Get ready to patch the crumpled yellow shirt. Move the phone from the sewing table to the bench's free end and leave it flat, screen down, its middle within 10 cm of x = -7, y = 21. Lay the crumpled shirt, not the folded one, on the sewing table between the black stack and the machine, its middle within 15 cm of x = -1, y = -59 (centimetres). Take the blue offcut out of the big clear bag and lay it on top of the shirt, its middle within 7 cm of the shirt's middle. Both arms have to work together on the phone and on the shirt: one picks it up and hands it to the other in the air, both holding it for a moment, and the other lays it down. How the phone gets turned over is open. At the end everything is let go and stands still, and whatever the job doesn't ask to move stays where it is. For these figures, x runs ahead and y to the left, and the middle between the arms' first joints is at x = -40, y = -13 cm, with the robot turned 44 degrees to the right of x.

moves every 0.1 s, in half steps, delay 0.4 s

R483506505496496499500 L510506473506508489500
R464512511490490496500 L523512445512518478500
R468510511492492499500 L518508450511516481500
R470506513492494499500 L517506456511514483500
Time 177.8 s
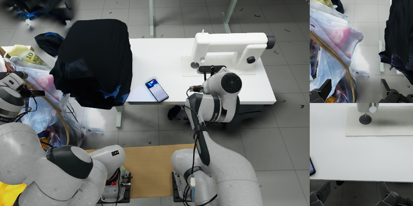C562 R558701378499587549600501502089e550654226 L341700371498587550600499504089e432631258

R468508511492492497500 L527512460509518481500
R468510509492492497500 L517510458509516483500
R468508513492492499500 L515504454511514483500
R466510513490490498500 L529508458512520478500
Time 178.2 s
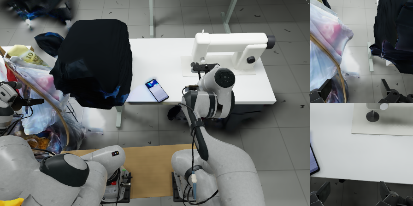C562 R553703379497589545600499507089e552650230 L344702362513583555599488495089e431633252

R449516516488488498500 L535516447515524470500
R451514519488490496500 L530514448516522472500
R455512515488490496500 L540514466514524474500
R453512515488488496500 L541518472514524474500
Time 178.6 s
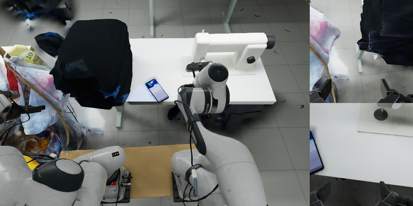C562 R547705381497592540599498513089e553646235 L349704353530576557595475483089e428635249

R453514517488488498500 L542516476514522472500
R455514515488488498500 L542514480514522474500
R455514515486488496500 L545516485514522474500
R453512517486488496500 L547516487514522474500
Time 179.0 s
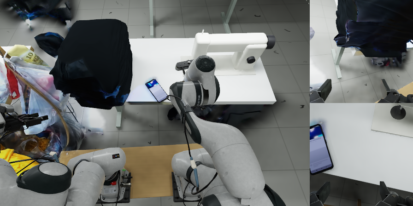C562 R537708384496595532598496522089e554639244 L358708344554561558584460464089e422636247

R451514517488490496500 L550518492514522472500
R453514515488490498500 L552518494514524472500
R453514513488488498500 L551518498514524472500
R453512517488488498500 L553518500514522474500
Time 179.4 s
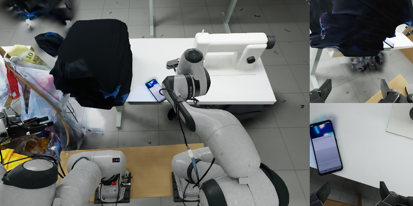C562 R528711387496597523595496531089e554634254 L368711340573543553568449447089e413637249

R455512517488488496500 L551518498514520474500
R453514515488488496500 L553520496514522472500
R453514515488488496500 L553520498514524472500
R453514517488488496500 L553522500514524474500
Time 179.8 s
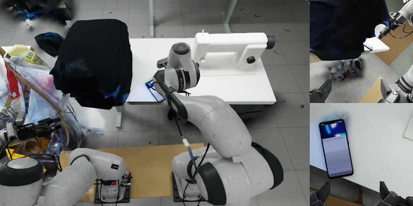C562 R518715390497599515592497539089e552629266 L379715339588522542547444431089e401641250

R457512514488490498500 L547520499512520476500
R464508513490492498500 L539516496509516479500
R474506510492492499500 L531514499509514483500
R483502505496496499500 L516506499505508493500
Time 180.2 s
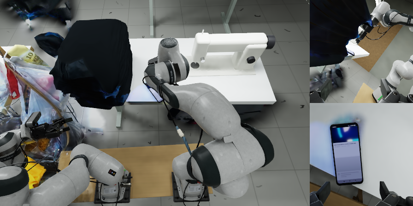C562 R509718393499600507588498547089e549627277 L391718338596499528523445420089e388651247

R494500501 L514506498505506495500
L513506496505506495500
L518508499505508491500
L514508502504506490500
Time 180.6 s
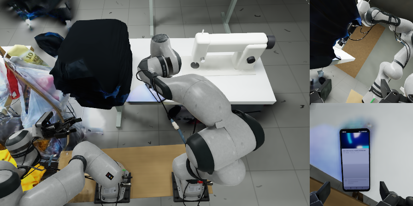C562 R503720395500600500585500552089e546626286 L399721338597484516506448415089e378660246

L512506500503506494500
L510506498503506494500
L514504498505506495500
L510506502503504494500
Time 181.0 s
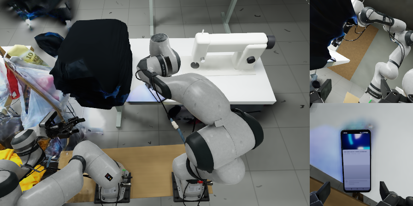C562 R502720396500600500585500552089e546626287 L402722338597479511499451413089e375664246

L504504501
hold
hold
hold
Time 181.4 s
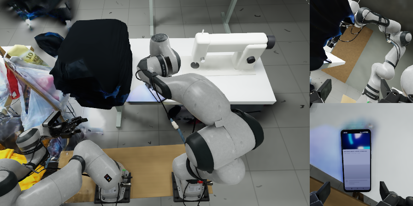C562 R502720395500600500585500552089e546626286 L405723338596474507494453412089e372668247

R498530502498498500500
R498558502
R495570505500498498500
R495554505
R497520504
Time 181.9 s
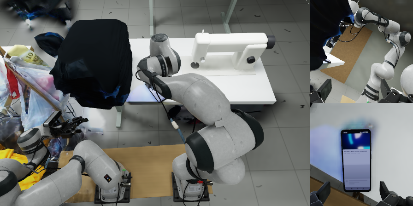C562 R502720395500600500585500552089e546626287 L405723338596474507493453412089e371668247

R499518504
R499524504
R499530504
R499520504
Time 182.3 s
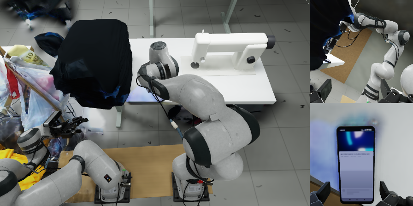C562 R502731395501600499585500553089e544626290 L405723338596474507493453412089e371668247

R499512504
R499514504
R499518504
R499518504
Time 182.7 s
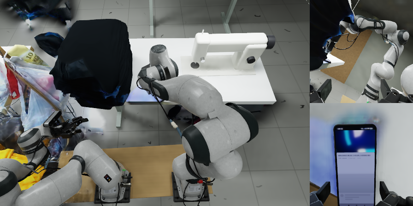C562 R502736395501600499585500553089e544626292 L405723338596474507493453412089e371668247

R500516502
R500512502
R499506504
R499502504
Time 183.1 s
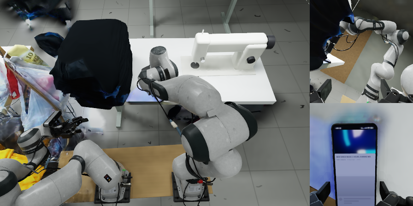C562 R502738395501600499585500553089e543626293 L405723338596474507493453412089e371668247

R499502504500498500460
R499502504500498500460
R499502504500498500460
R500502502500500500460
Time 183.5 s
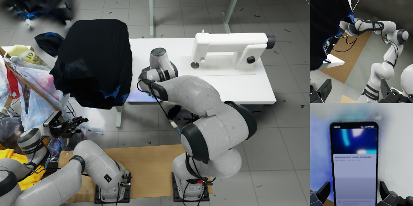C562 R502740395501600499585500553089e543626293 L405723338596474507493453412089e371668247

R500500502500500500460
R500500502500500500460
hold
hold
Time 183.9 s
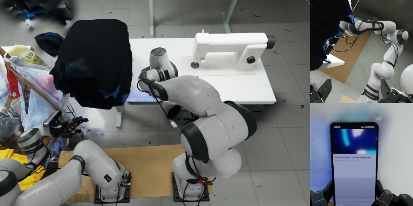C562 R502740396501600499584500554076e543626294 L405723338596474507493453412089e371669247

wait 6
R501458482
R499414465502498502490
R490406444504496513490
R482438432505492523490
R483484441503492523490
R478490444506490527490
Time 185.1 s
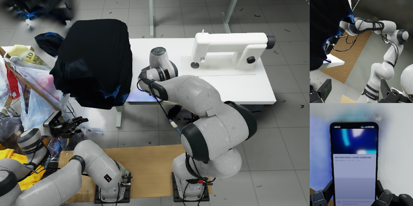C562 R502736394501600499584500554076e544626291 L405723338596474507493453412089e371669247

R471484437507488531490
R482492449506492525490
R482494449507492523490
R472492447506490529490
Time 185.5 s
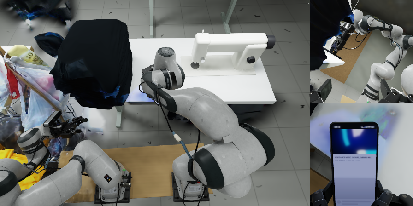C562 R499726383487599502581509558076e551627274 L405723338596474507493453412089e371669247

R477492452504492525490
R477494452507492523490
R461494453508490528490
R462496456506492525490
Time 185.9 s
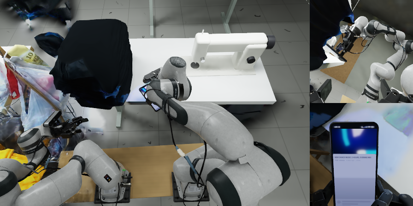C562 R494724372469595504573521564076e560631262 L405723338596474507493453412089e371669247

R464498458507494523490
R452496460506492525490
R448498459506492527490
R447500463505492523490
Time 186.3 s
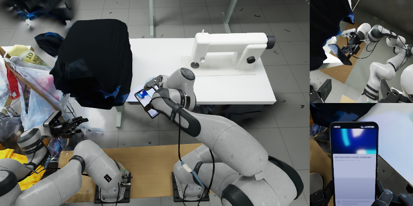C562 R488724362452588505564531570076e569637254 L405723338596474507493453412089e371669247

R440498470505492523490
R430500467506492525490
R458502481505496517490e515498523
R458502485504496515490e505490531
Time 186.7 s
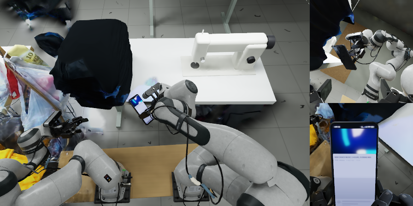C562 R479724354439579505555538575076e579641252 L405723338596474507493453412089e371669247

R445498487503494517490
R422504478505492521490
R448506486504496515490
R453500493502498514490
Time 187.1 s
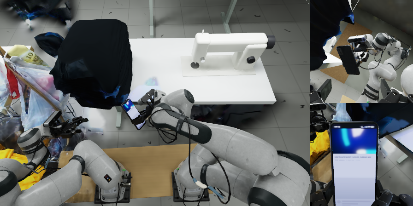C562 R468725348428570504545542578076e585641260 L405723338596474507493453412089e371669247

R445496489503496517490
R424504482505494521490e456468590
R447506492502496512490e455474556
R450498498504498515490
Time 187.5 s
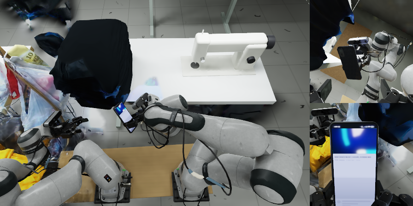C562 R457727344421562502537545581076e585637275 L405723338596474507493453412089e371669247

R443494491503496519490
R424504480505494521490
R447506492502496512490
R448496494504498515490
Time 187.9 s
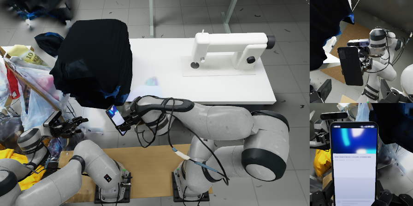C562 R446728341416554500530547583076e577632287 L405723338596474507493453412089e371669247

R444494485503496517490
R428502483503494519490
R447508490502496510490
R457496493502498512490
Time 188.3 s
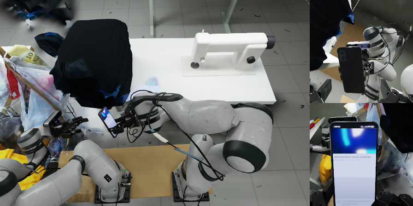C562 R434730339411545498522548585076e564628292 L405723338596474507493453412089e371669247

R465490493502498512490
R461496492502498512490
R468500495503498509490
R474494496503498509490
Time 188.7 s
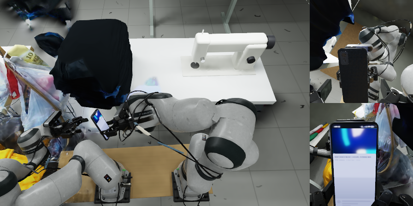C562 R424732336407537495514548587076e553627294 L405723338596474507493453412089e371669247

R480492497501500506490
R480494497
R481494495501500506490
R480494497501498506490
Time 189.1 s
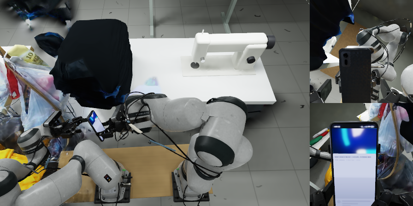C562 R417732334405531494509547588076e546626295 L405723338596474507493453412089e371669247

R482496499501498506490
R488494500
R492490501
R496490499
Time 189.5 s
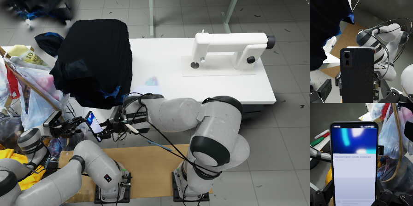C562 R414732333405529493508547588076e543627296 L405723338596474507493453412089e371669247

R496490499
R498492500
R498492500
R498492500
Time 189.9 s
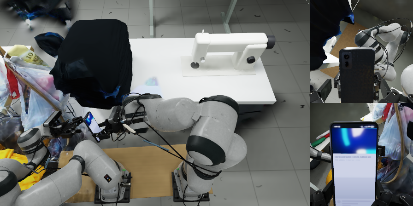C562 R413733333404528492506546588076e541627296 L405723338596474507493453412089e371669247

R500494500
hold
hold
hold
hold
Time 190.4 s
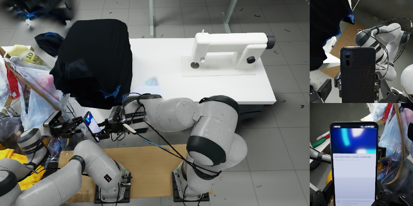C562 R412732333404527493506546588076e541627296 L405723338596474507493453412089e371668247

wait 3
L516494500
L530490501
L536490502
L526492502
L518494501
L516496502500498500500
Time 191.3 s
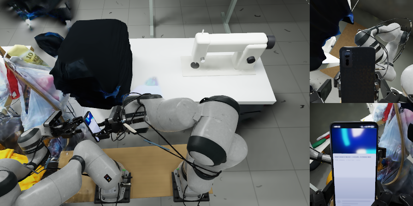C562 R412732333404527493506546588076e541627296 L407723338596474506493453412089e371668247

L518496503
L516496502
L516496502
L514496504
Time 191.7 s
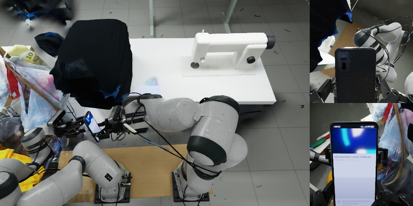C562 R412732333404527493506546588076e541627296 L412721338596474506493453412089e374666246

L510498504
L504500503
L500502502500498500460
L500500502500498500460
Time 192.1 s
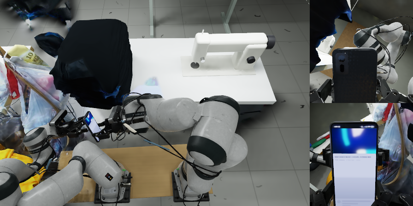C562 R412732333404527493506546588076e541627296 L415720338596474507493453412089e375665245

L500500500500498500460
L502500498500500500460
L502500500500500500460
L502500500500500500460
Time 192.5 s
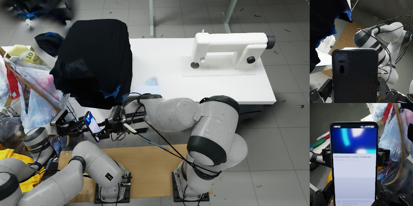C562 R412732333404527493506546588076e541627296 L415720338596474507494453412082e375664245

hold
hold
hold
hold
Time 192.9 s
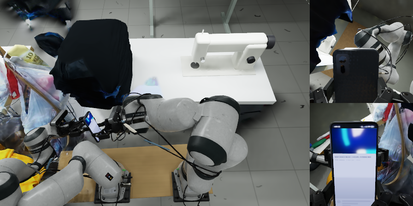C562 R413731333404527492506546588076e542627296 L415720338596474508494453412077e376664245

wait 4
R498502502500502500514
R498502502500502500513
R498502502500500500513
R500504498500498500505
R500504498 L496498501
hold
hold
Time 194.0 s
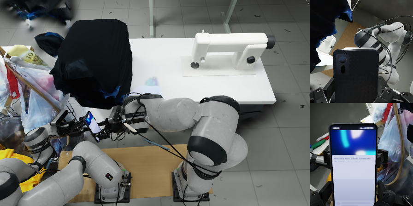C562 R412731333404526493507546588086e542627296 L416720338596474508494453412077e376664245

hold
hold
hold
hold
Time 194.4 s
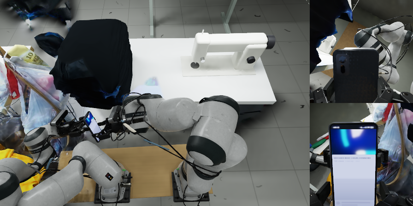C562 R412732333404526493506547588089e541627296 L415720338596474508494453412077e375664245

L472510496500498502490
L445520491497498504490
L425528486497498506490
L453518491
L466526485490496515490
L466536474482490526490
L457542465478484535490
L467536463481486531490
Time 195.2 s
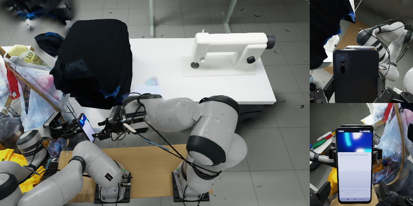C562 R412732333404526492506547588089e541627296 L405723337597477510497452412077e375665245

R504490503510498500500 L478540472479488531490
R505482505518496501500 L476540474479488531490
R507474507520496501500 L472538469479486533490
R509474505520496501500 L473538467481486533490
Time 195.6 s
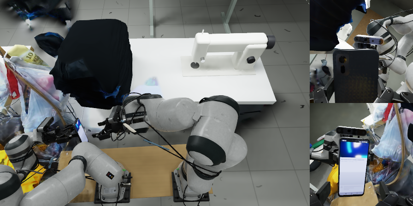C562 R412732333404526492506547588089e541627296 L397730332598496519513442420077e381659244

R509476505522496501500 L475540468481486531490
R510476504522496501500 L474540470481488531490
R510476504522496499500 L472540469479488533490
R509476505522496499500 L473538467479486533490
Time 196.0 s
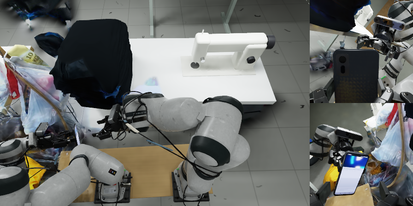C562 R413728334404527493503536593089e544626295 L390738326594521527535436431077e393647247

R507474505522496501500 L473538467479486531490
R507476507520496501500 L473540467481486531490
R507478505520496501500 L471540467479488533490
R509474505522496501500 L473540467479488533490
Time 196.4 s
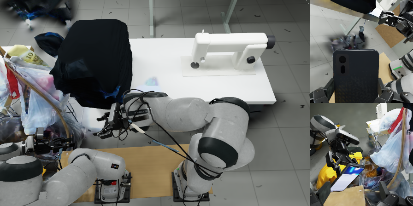C562 R414724335404527494499521598089e549626294 L384746320583546531555437446077e406638251

R509474505522496501500 L472538469479488531490
R509478505522496499500 L470538469481486531490
R509478505522496499500 L469540467479488533490
R507476505520496501500 L471540467479488533490
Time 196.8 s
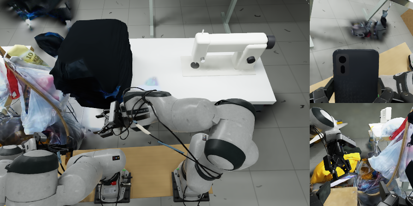C562 R415719336404527494496505600089e553626293 L377754314567568530574445461077e418634253

R506484503512496502500 L470540469479488533490
R504494501e499500484 L468538469479486533490
Re495498483 L469540467479486533490
L471542467479488533490
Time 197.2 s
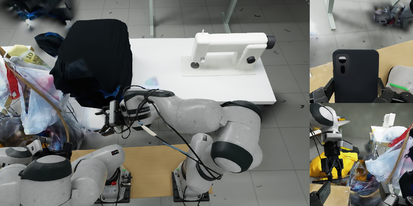C562 R417714337404527495492490599089e557627291 L370761308547585524588458477077e428634250

L468552469479488533490
L467560467479488533490
L479540481487494520490
L490542488492498511490
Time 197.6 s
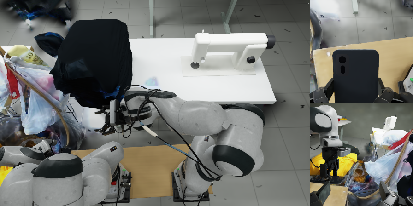C562 R417713338404527495491486599089e558627289 L363769301524596514597477492077e435633253

L487552490495498509490
L486572488492496513490
Re494500487 L494568497495500507490
Re494500485 L495550503
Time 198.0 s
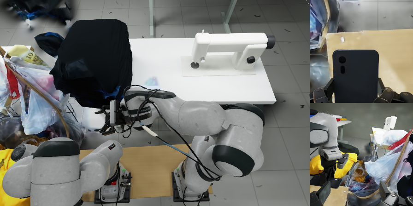C562 R417713338404527495491486599089e558627289 L359778296506600504600494500077e432630261

L496538499
L496534497
L499534496e459520605
L499534496e458524589
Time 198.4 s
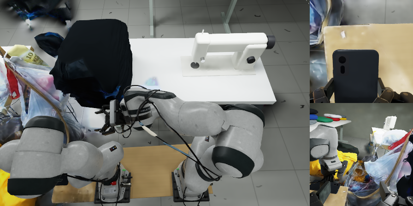C562 R417713338404527495491486599089e557627288 L357790295501600500600499503077e416628280

L505534497e459524569
L504528499e464522547
L500520498
L494512497
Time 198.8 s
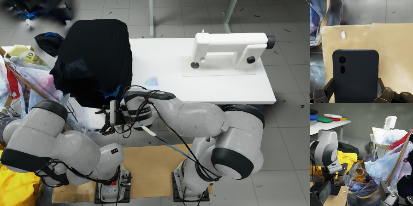C562 R417713337404527495491486599089e557627288 L356795295501600501600499503077e409630294

Re494500489 L497514493
Re494500489 L497510495
L497502495
L499498496
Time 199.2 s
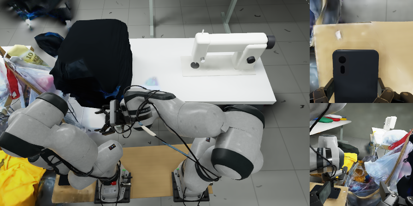C562 R417713338404527495491486599089e557627287 L357800295501600501600499503077e403633303

L501498494
L501500496
L501500496
hold
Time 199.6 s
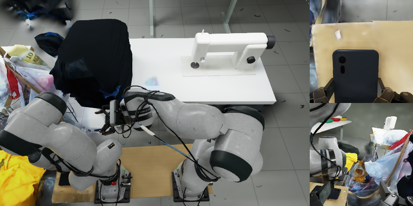C562 R417713338404527495491486599089e556627286 L357801295501600501600499503077e401635305

hold
hold
hold
L500500498498500502514
